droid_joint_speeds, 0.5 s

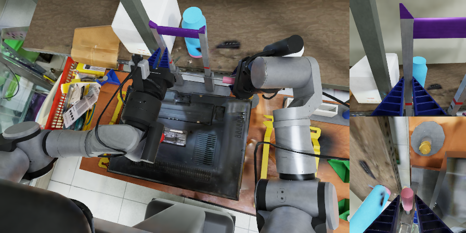R joints -40 -25 7 -74 -47 78 12, 490 -160 112, 28 32 -90, -96 6 -28, 31. L joints -42 30 -68 -108 -44 78 0, 496 39 275, 99 -7 -8, -7 -100 0, 16. Camera 179 -173 854, 22 23 -95, 18 -96 -20

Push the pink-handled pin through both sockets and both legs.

[0.01, -0.02, -0.01, 0.00, -0.02, 0.00, -0.02, 1.00, 0.00, 0.00, 0.00, 0.00, 0.00, 0.00, 0.00, 1.00]
